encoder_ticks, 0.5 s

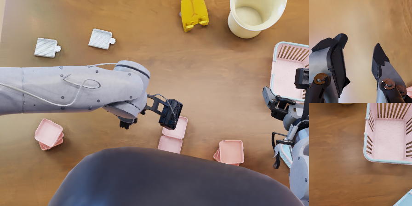R joints -89 -80 92 -127 -76 -2 65, 456 -232 226, 81 15 -57, 15 -99 -4, 121. L joints 14 -59 10 -94 33 -24 -67, 348 118 63, 0 1 -100, -100 7 0, 24. Camera 171 13 1010, 23 6 -97, 24 -97 0
1040,1135,3098,599,1188,2024,2786,121,2209,1373,2166,977,2418,1775,1289,24

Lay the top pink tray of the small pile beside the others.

1040,1135,3098,599,1188,2024,2786,121,2214,1676,2181,796,2560,1630,1400,24
